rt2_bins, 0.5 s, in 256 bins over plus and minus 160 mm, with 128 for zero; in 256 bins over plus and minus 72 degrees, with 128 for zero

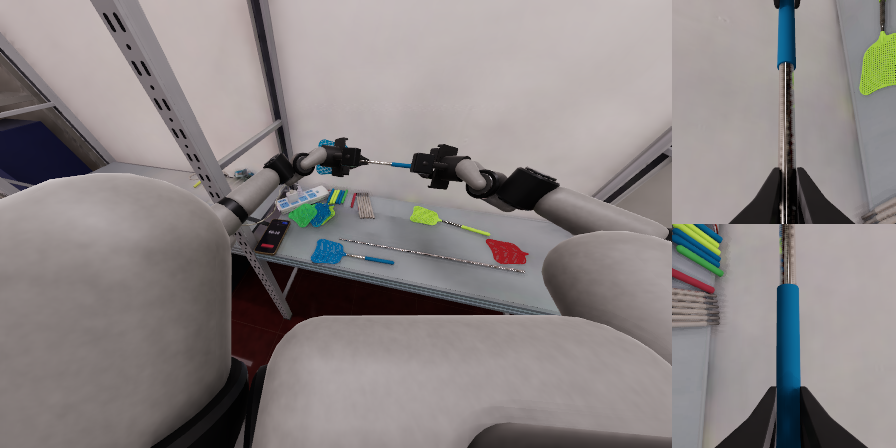R 554 -161 258, 79 48 -39, 50 -12 86, 11. L 592 -22 255, 28 -92 -28, -49 11 -86, 8. Base. Camera 64 62 530, 70 1 -72, 0 -100 -1

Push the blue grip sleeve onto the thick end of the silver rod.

0 128 132 126 122 102 130 255 127 124 129 128 128 128 255 128 128 128
